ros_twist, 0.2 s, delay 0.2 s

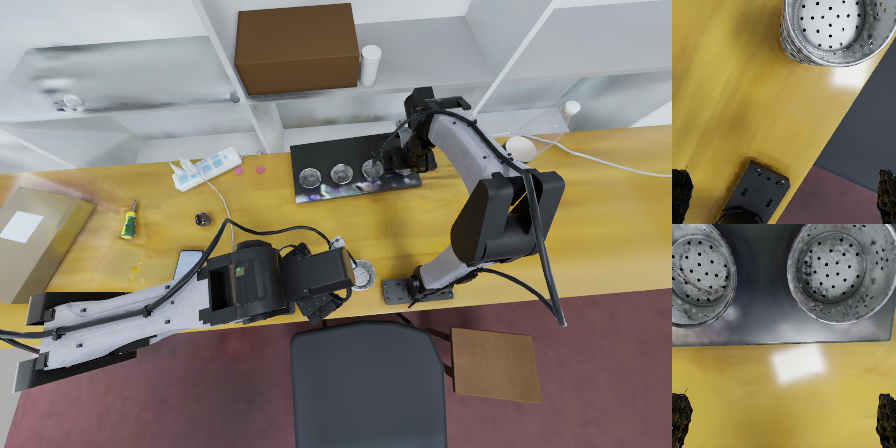R 341 -221 124, 12 0 -99, 2 -100 0, 93. L 37 44 209, 7 -20 -98, -88 -48 3, 94. Camera 0 0 700, 32 -1 -95, -9 -100 -2

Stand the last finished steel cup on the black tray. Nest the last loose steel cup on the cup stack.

right_twist: {linear: {x: -0.001, y: -0.001, z: 0.002}, angular: {x: 0.00, y: -0.04, z: 0.01}}
right_gripper: {position: 0.094}
left_twist: {linear: {x: -0.001, y: 0.001, z: 0.003}, angular: {x: 0.01, y: 0.01, z: 0.00}}
left_gripper: {position: 0.094}
